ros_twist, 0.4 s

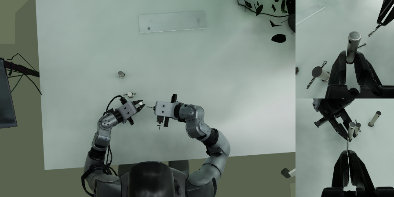R 248 -19 134, 12 71 -70, 98 -19 -2, 2. L 270 36 89, 43 -79 -43, -88 -48 1, 13. Camera 235 13 1113, 5 0 -100, -3 -100 0

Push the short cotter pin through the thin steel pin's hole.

right_twist: {linear: {x: 0.003, y: 0.006, z: 0.004}, angular: {x: -0.01, y: 0.01, z: 0.03}}
right_gripper: {position: 0.000}
left_twist: {linear: {x: 0.001, y: 0.002, z: 0.003}, angular: {x: 0.00, y: 0.00, z: -0.05}}
left_gripper: {position: 0.000}
